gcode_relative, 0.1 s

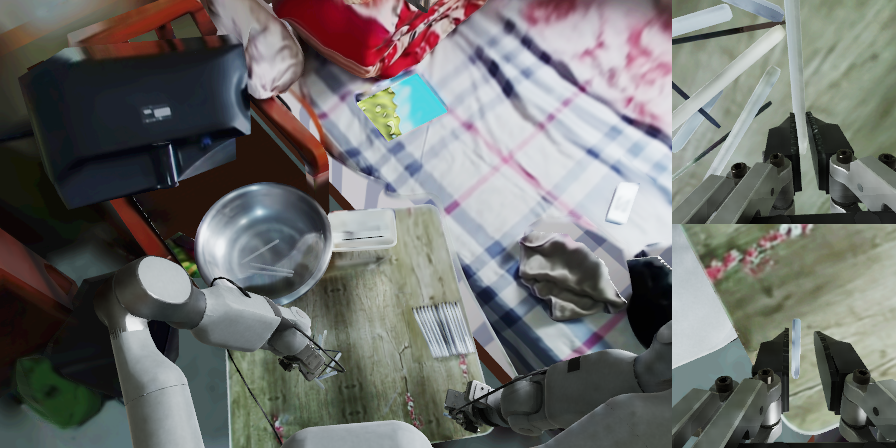R 173 -270 84, 8 21 -97, 93 -36 -1, 19. L 326 98 13, 0 0 -100, -65 76 0, 7. Camera 75 16 1336, 44 -3 -90, -6 -100 0

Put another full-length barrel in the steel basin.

T1 G91 G1 X0.0 Y0.0 Z0.0 A0.0 B0.0 C0.0 S19.4
T2 G91 G1 X0.3 Y-0.2 Z1.4 A0.0 B0.0 C0.0 S0.0
